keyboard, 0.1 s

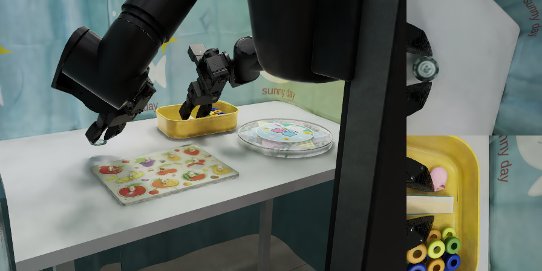R -37 431 1339, -28 76 58, 90 0 44, 37. L -278 416 1106, -51 73 46, 67 0 74, 40. Camera 465, 0 34 94, 100 0 0

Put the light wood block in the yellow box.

R> d1 r10 L> d5 r8 w5 x12
